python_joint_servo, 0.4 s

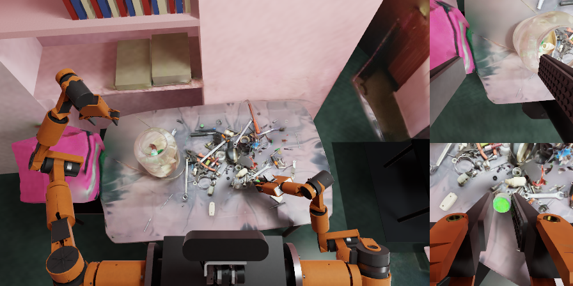R joints 121 -80 -102 -121 36 117 0, 376 -164 234, 38 34 -86, 57 -82 -7, 18. L joints -155 -65 125 -100 -60 130 -49, 526 415 464, 13 0 -99, 0 -100 -1, 70. Camera -29 22 1453, 43 0 -90, 0 -100 0
right.servo_j([2.119, -1.388, -1.775, -2.109, 0.620, 2.038, 0.007])
right.gripper.move(0.018)
left.servo_j([-2.701, -1.135, 2.179, -1.745, -1.042, 2.265, -0.851])
left.gripper.move(0.070)

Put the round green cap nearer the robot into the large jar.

right.servo_j([2.262, -1.502, -1.973, -1.917, 0.561, 1.775, 0.127])
right.gripper.move(0.014)
left.servo_j([-2.697, -1.141, 2.186, -1.747, -1.039, 2.263, -0.853])
left.gripper.move(0.073)
